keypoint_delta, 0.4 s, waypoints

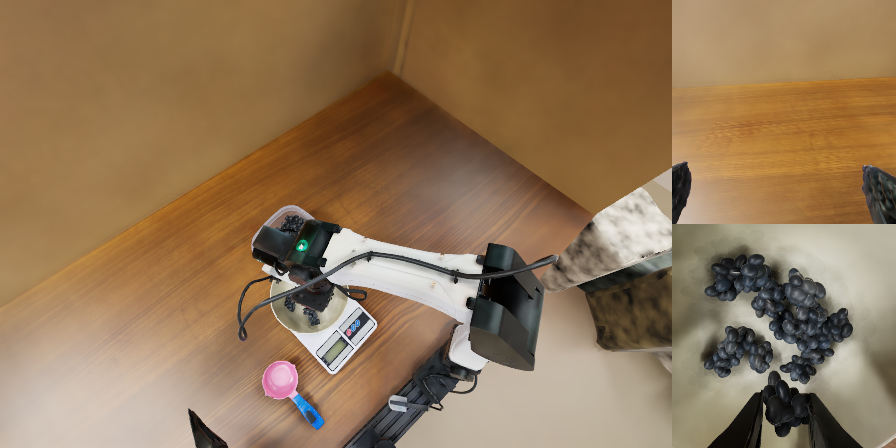R -36 652 153, -2 100 0, 36 0 93, 19. L -273 600 -95, -58 11 81, 82 5 57, 96. Camera 766, 0 90 43, 100 0 0

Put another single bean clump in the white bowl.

R504525505508499502506499493 L500500500504500503496500497
